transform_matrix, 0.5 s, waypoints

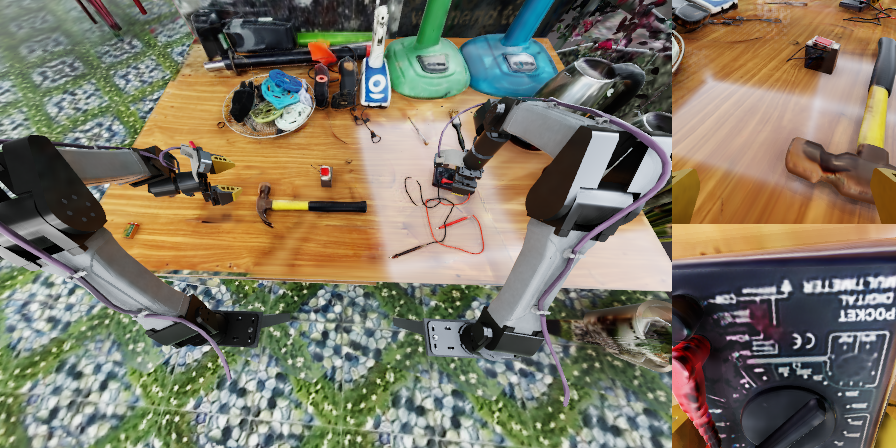R 448 -360 18, -2 0 -100, 95 -30 -2, 76. L 398 324 88, 40 -86 -31, -90 -43 1, 89. Camera 54 2 572, 39 4 -92, 4 -100 -2
right matrix: 0.304 0.952 -0.020 0.448 0.953 -0.304 0.000 -0.360 -0.006 -0.019 -1.000 0.018; gripper: 0.076
left matrix: 0.146 -0.904 0.403 0.398 -0.278 -0.428 -0.860 0.324 0.949 0.014 -0.314 0.088; gripper: 0.089

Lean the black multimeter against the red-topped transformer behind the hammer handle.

right matrix: 0.260 0.965 -0.015 0.452 0.966 -0.260 0.003 -0.356 -0.001 -0.015 -1.000 0.014; gripper: 0.060
left matrix: 0.145 -0.904 0.403 0.398 -0.279 -0.428 -0.860 0.324 0.949 0.013 -0.314 0.088; gripper: 0.090
